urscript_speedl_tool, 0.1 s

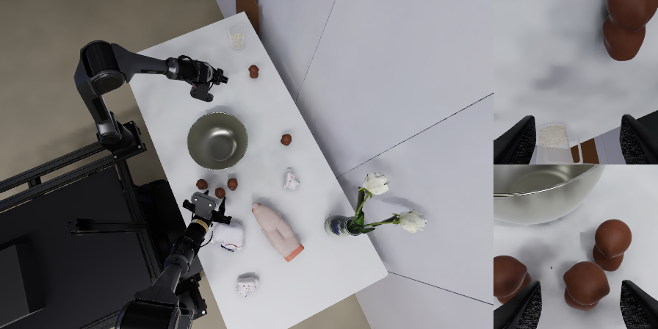R -106 875 95, 27 65 71, 94 0 -35, 56. L -139 856 557, 4 83 56, -94 -16 30, 59. Camera 953, 0 97 23, 100 0 0

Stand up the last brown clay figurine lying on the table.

speedl(in_tool([0.000, 0.000, 0.000, 0.00, 0.00, 0.00]), a=5) # right
rq_move(110) # right
speedl(in_tool([0.084, 0.078, -0.006, 0.03, 0.22, 0.15]), a=5) # left
rq_move(101) # left
